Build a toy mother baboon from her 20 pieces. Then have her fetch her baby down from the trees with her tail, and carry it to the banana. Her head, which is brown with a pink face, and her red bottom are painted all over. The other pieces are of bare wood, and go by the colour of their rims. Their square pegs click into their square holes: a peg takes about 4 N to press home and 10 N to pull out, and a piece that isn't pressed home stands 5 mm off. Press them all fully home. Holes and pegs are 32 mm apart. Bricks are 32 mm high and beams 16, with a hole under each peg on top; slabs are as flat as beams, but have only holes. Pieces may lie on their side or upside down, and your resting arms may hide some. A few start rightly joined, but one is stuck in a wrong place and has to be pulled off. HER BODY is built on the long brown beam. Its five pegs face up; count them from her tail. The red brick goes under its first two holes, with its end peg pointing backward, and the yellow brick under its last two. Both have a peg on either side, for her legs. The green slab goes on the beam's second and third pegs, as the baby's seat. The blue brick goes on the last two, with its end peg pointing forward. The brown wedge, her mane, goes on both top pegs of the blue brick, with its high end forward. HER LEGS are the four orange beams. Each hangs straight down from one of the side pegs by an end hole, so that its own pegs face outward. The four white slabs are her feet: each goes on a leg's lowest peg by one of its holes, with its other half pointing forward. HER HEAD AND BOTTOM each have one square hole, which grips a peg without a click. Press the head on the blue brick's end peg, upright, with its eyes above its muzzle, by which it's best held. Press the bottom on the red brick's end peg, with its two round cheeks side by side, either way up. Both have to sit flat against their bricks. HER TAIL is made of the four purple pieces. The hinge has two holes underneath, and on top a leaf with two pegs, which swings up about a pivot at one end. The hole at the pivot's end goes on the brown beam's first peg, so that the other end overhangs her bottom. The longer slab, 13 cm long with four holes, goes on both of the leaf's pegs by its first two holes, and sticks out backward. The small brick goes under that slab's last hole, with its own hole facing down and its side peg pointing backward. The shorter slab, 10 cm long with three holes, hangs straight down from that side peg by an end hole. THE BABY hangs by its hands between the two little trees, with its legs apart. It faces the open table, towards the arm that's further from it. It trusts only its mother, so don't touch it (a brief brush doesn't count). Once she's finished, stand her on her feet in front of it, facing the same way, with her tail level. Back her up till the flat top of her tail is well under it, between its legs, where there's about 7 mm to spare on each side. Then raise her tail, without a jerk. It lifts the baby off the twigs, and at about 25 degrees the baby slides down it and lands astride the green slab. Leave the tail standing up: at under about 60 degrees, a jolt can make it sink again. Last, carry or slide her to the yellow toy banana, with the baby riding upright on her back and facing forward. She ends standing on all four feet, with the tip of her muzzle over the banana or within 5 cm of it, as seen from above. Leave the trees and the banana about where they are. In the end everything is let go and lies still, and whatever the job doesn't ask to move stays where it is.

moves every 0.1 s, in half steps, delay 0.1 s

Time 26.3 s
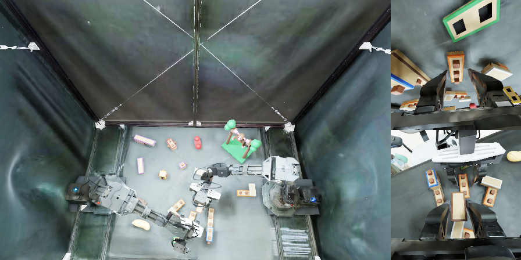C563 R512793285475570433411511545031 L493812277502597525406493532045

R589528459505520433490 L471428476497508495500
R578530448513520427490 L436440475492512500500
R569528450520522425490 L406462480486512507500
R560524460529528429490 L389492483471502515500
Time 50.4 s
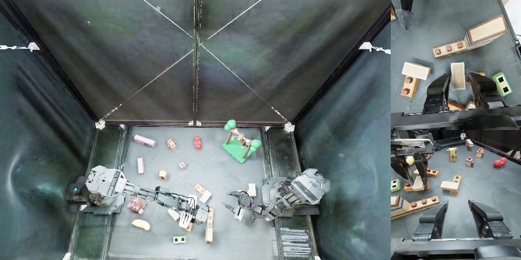C563 R535797301416536542545502589045 L505806279548586480465497406030

L499506504
L501506504
L501506504
L499506504
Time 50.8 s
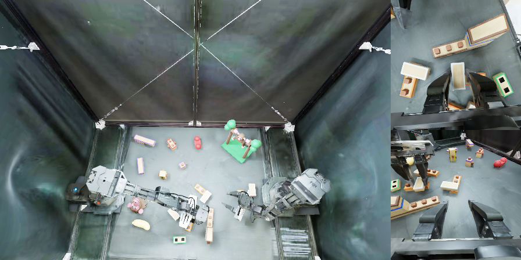C563 R535797301416536542545502589045 L505807279548586480465497406030

L499506504
L499504504
L499504504
L498504506
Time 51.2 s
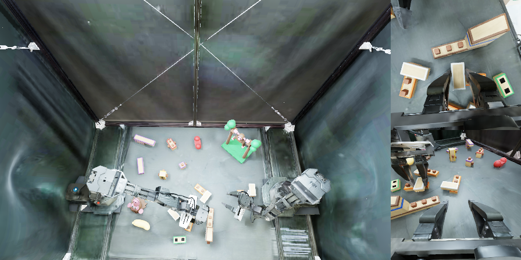C563 R535797301416536542545502589045 L505807279548585480465497406030

L497504503
L498504506
L499504504
L499504504
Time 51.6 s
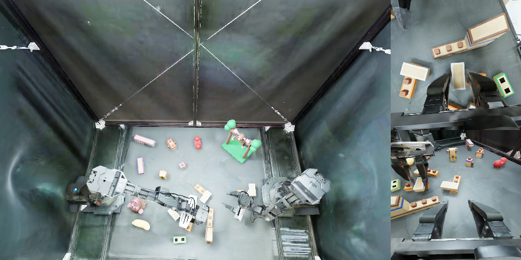C563 R535797301416536542545502589045 L505807279548585479465497407030

L499504504
L499504504
L499504504
L497504503
hold
L503494495
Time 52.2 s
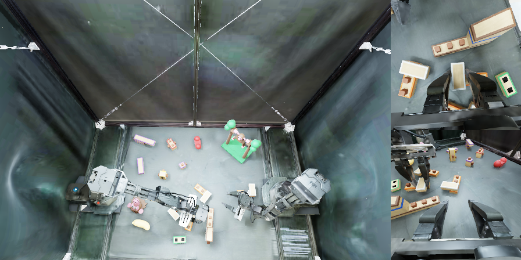C563 R535797301416536542545502589045 L504808280547586480465497406030

L503492495
L503490495
L504492493
L503492495
L503494495
L503494497
L503494497
L503494497
L502494499
L502494499
L504494499
L504494499
L502496501
hold
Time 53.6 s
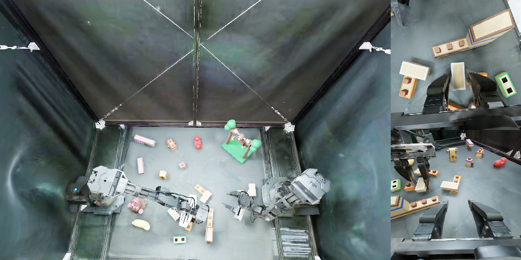C563 R535797301416536542545502589045 L504808280547586480465498406030

hold
L496506501501502502490
L491514502501502504490
L491512502
L491516502501500504490
L487522503502500507490
